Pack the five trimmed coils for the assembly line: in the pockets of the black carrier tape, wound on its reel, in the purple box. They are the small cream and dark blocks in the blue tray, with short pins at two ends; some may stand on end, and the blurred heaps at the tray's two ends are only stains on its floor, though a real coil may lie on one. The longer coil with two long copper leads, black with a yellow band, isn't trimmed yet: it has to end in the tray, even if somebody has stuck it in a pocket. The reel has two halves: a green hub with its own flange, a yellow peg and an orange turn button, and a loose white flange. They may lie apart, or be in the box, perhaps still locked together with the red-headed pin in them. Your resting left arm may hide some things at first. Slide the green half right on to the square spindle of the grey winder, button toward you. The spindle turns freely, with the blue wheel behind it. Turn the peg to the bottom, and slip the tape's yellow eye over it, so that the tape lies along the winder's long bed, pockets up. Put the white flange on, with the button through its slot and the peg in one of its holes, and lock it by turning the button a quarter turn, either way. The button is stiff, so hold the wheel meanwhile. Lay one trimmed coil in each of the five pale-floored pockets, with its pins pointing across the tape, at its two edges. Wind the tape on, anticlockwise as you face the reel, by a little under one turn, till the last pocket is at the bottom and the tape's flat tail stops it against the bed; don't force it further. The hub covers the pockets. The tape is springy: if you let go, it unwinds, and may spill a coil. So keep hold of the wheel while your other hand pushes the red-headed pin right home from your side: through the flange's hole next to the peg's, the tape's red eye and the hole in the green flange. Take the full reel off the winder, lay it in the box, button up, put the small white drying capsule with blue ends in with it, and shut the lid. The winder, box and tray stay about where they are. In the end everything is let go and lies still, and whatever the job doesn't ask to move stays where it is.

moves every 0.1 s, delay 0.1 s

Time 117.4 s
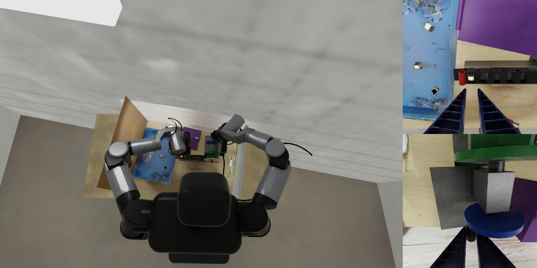C573 R522822338483599500402483505017e575719293 L468819313501600500600499495020e409730293

L471506503501502499510
L472507502500500499506
L475510500500501499500
L471513502
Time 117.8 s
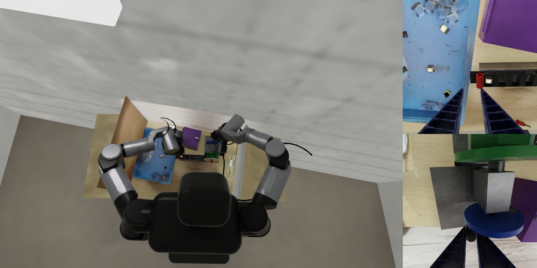C573 R522822338483599500402483505017e575719293 L458821315502600500600498493029e402730290

L474512501
L476513501
L476514502500501501500
L474515502
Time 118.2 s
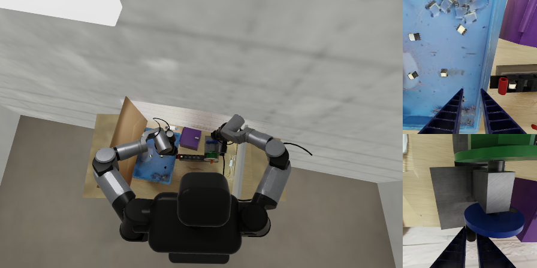C573 R522822338483599500402483505017e575719293 L447827316502600500600498492029e397730286

L487509501
L487507500
L488507501
L486507501
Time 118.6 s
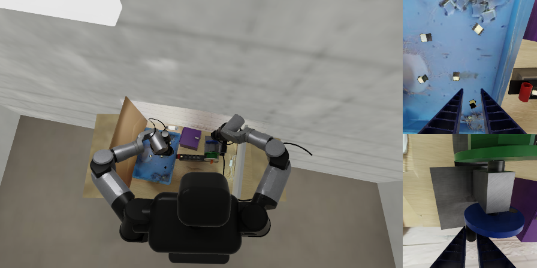C573 R522822338483599500402483505017e575719293 L441830316501600500600499491029e394730284

L490506501
L491505501
L493504500500499501500
L493503500
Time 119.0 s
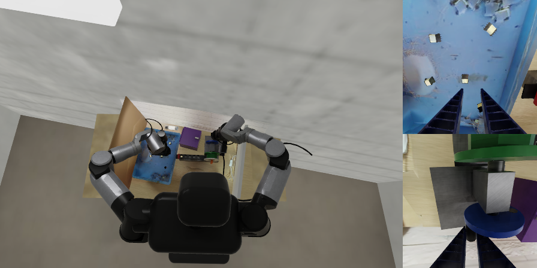C573 R522822338483599500402483505017e575719293 L438832316501600500600499492029e393731283

L494504500
L493504501
L494503500
L496502500
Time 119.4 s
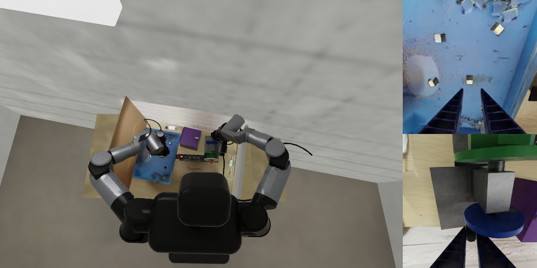C573 R522822338483599500402483505017e575719293 L436833317500600501600500492029e392731283

hold
hold
hold
L500507500499501500500
L500513500499502501500
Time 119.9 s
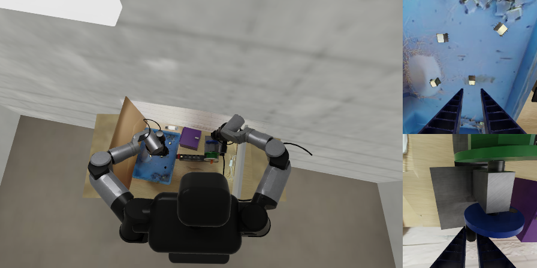C573 R522822338483599500402483505017e575719293 L436834317500600500600500492029e393732283

L500516499
L500516500
L499510500500500500470
L500503500500500500470
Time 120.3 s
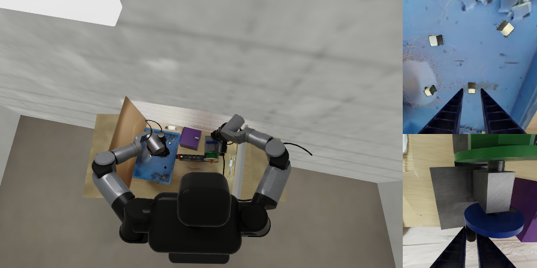C573 R522822338483599500402483505017e575719293 L436839317500600500600500491016e394734283

L500500500500500500484
L500500500500500500491
L500500500500500500491
L500500500500500500491
L500484500
L500468500
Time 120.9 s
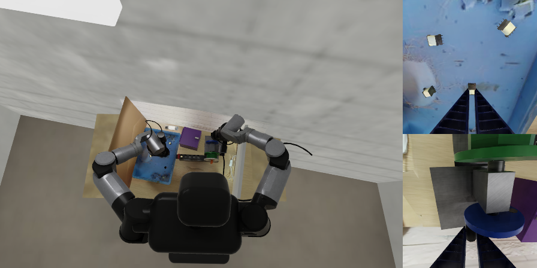C573 R522822338483599500402483505017e575719293 L435838316499600499600501491010e394733283

L502475504
L502491503
L501499500
hold
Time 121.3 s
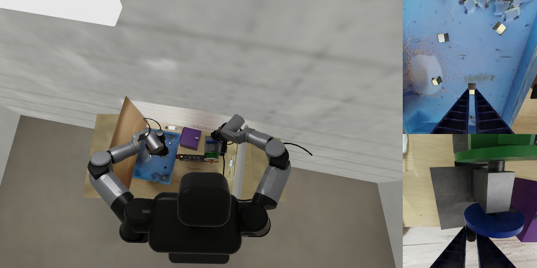C573 R522822338483599500402483505017e575719293 L435831317500600499600500491010e393730284

hold
L514493498
L528487497498500500491
L534486497
L532486499
L533485498499500500491
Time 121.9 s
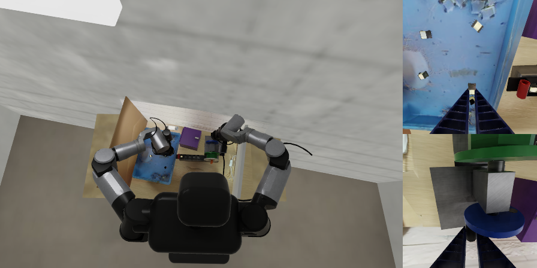C573 R522822338483599500402483505017e575719293 L446827315499600497600501492010e398730287

L533484499
L533487500501499499491
L533490499501498499491
L531491499501499500491
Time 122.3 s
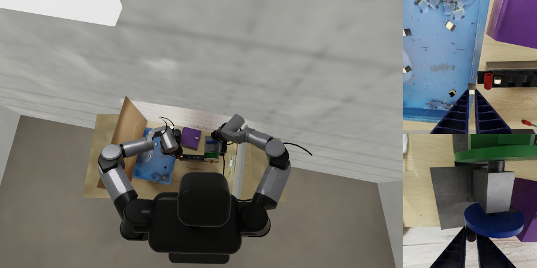C573 R522822338483599500402483505017e575719293 L460822313500600497600500493010e405730291

L519494501
L515500501
L515504501501499500491
L515504499
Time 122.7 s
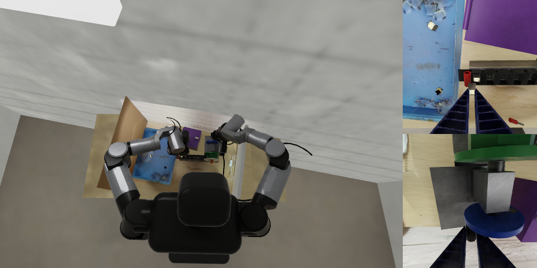C573 R522822338483599500402483505017e575719293 L468821313500600498600500494010e411732294

L511503500
L510503501501500500491
L508502501
L507502500
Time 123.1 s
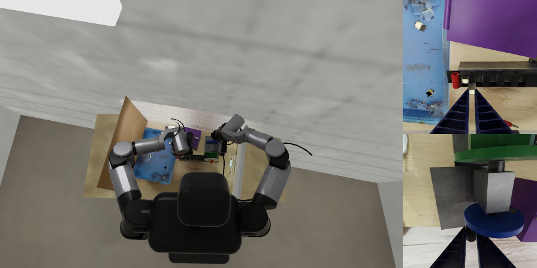C573 R522822338483599500402483505017e575719293 L472822313500600498600500494010e414733295

L506502501
L506502501
L506501501501500500491
L505501500
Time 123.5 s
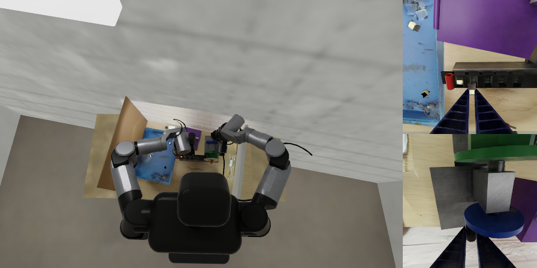C573 R522822338483599500402483505017e575719293 L474823313500600499600500494010e416734295

L502500500
hold
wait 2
L501503501
L500506501501500499491
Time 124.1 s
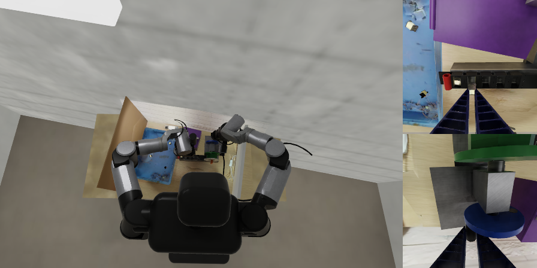C573 R522822338483599500402483505017e575719293 L475823313500600499600500494010e417734295

L499509500
L498510499
L499506500500499500514
L500502499500500500510
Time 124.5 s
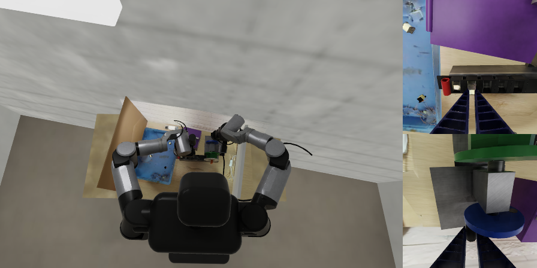C573 R522822338483599500402483505017e575719293 L474826313501600500600499495012e416735295

L500501499500500500507
hold
hold
hold
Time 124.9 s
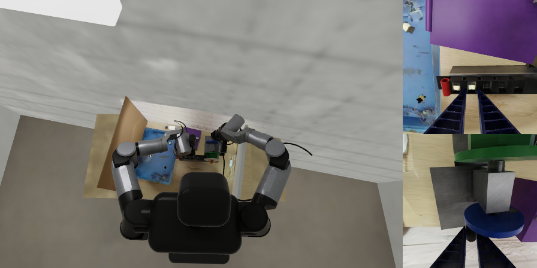C573 R522822338483599500402483505017e575719293 L474826313501600500600499494020e416734295

L500486499
L500471500
L502476503
L501492502
hold
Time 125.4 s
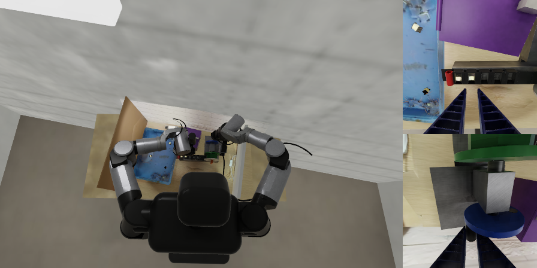C573 R522822338483599500402483505017e575719293 L475819313501600500600499495020e415732296

hold
hold
L489501506500493500510
L479502512500485500510
L473504515500481500506
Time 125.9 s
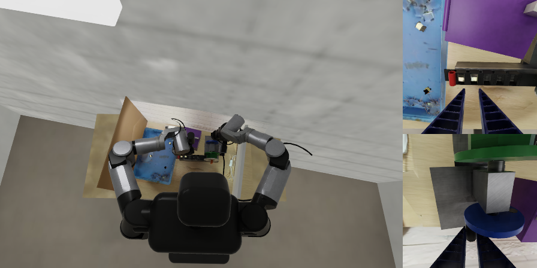C573 R522822338483599500402483505017e575719293 L470819315501600500600499505028e412732295

L475506514500482500500
L476508513500482500500
L478508513500482500500
L479509514500482500500
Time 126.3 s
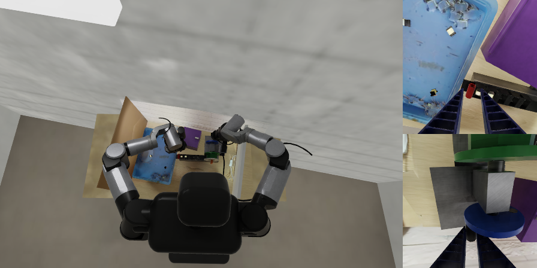C573 R522822338483599500402483505017e575719293 L461822321500600501595499530029e407732292

L481510515500482500500
L482512517499482500500
L483513519500482500500
L491508512500489500500
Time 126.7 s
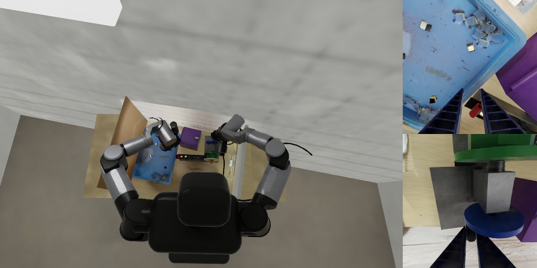C573 R522822338483599500402483505017e575719293 L453827328500600501584499554029e405734291

L493507510500491500500
L494508513500490499500
L492509513500490500500
L495506509500493500500
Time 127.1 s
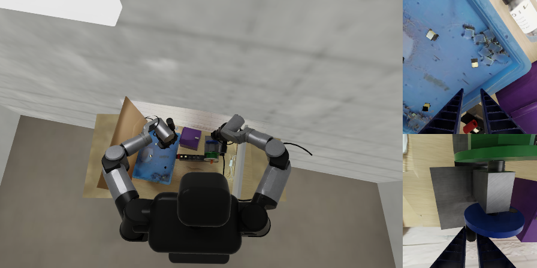C573 R522822338483599500402483505017e575719293 L450830332500600501577499564029e406735291

L497504508500493500500
L497504507500493500500
L498504507500494500500
L498503506499495500500
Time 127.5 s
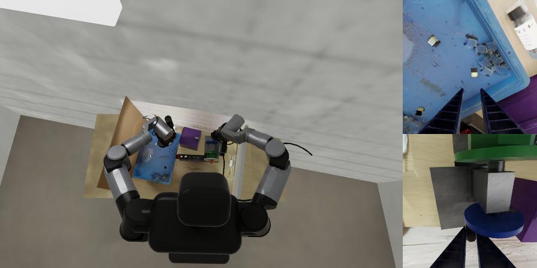C573 R522822338483599500402483505017e575719293 L449832335500600501571500571029e408736291

L498502505500495499500
L498502506500496500500
L497503506500495500500
L500501504500497500500
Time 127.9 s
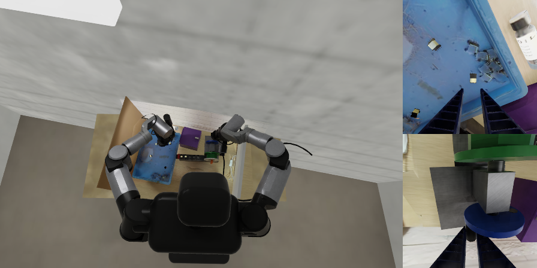C573 R522822338483599500402483505017e575719293 L448833337500600500566500575029e409737291

L500500502
hold
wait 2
L501506501500504500500
L500512501500508500500
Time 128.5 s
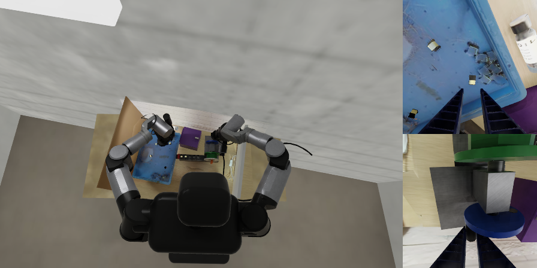C573 R522822338483599500402483505017e575719293 L448833338500600500567500574029e410738291

L499516500500506500500
L498517500
L499510499500500500471
L499504499500500500471
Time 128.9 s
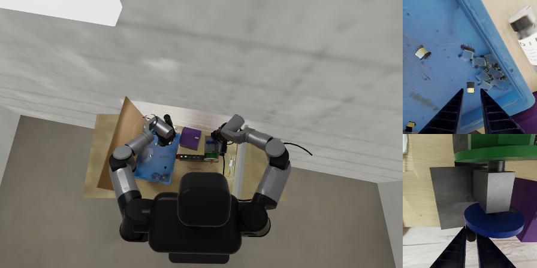C573 R522822338483599500402483505017e575719293 L448839338501600500571499570016e412740291

L499500500500500500484
L499500500500500500491
L499500500500500500491
L499500500500500500491
L500484500
L500468500
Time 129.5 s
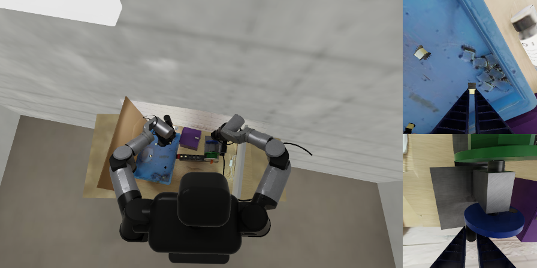C573 R522822338483599500402483505017e575719293 L447837337500600500571500570010e411739291

L502476502
L502492501
hold
hold
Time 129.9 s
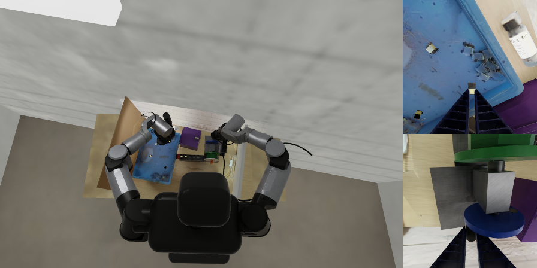C573 R522822338483599500402483505017e575719293 L448831338501600501571499570010e408736291

hold
L507493488499507500491
L515486478499513500491
L517486480500513499491
L520487482500513499491
L523487481500514500491
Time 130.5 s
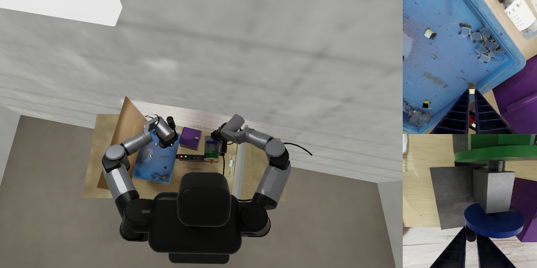C573 R522822338483599500402483505017e575719293 L454826330501600499582500557010e407734291

L522488485501512500491
L525491486500513499491
L529491485500515499491
L527492487500512500491
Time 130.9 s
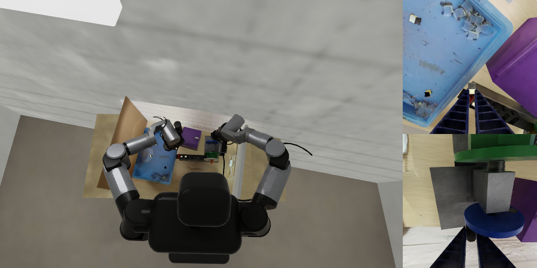C573 R522822338483599500402483505017e575719293 L464822323502600499592499540010e409733293

L527495489501512500491
L531496489501514500491
L530496489500513500491
L530499491500512500491
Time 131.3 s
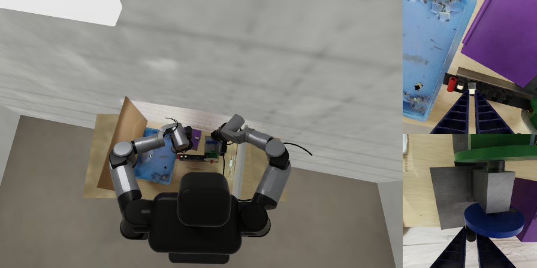C573 R522822338483599500402483505017e575719293 L475820318502600499597499523010e417733296

L529502491501512500491
L527502491501511500491
L518501495500507501491
L515502497500506501491
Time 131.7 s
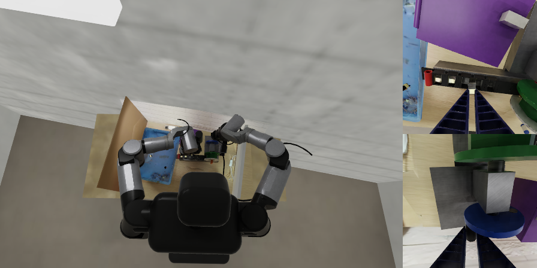C573 R522822338483599500402483505017e575719293 L486821314501600499600499509010e425735297

L513503497501506501491
L512503497501506500491
L509502498500505500491
L508502499500503500491
